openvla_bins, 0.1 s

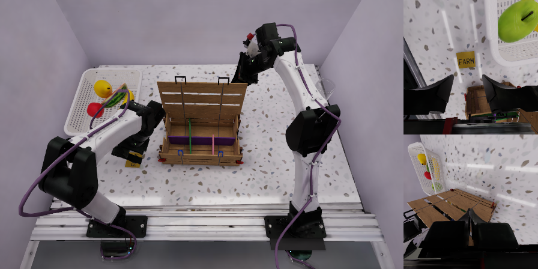R 113 -184 850, -56 11 82, 82 21 53, 0. L -240 60 848, -53 34 78, 15 -86 48, 77. Camera 850, 0 -50 -87

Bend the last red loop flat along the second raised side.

128 134 138 123 129 127 0 128 130 131 129 129 128 226
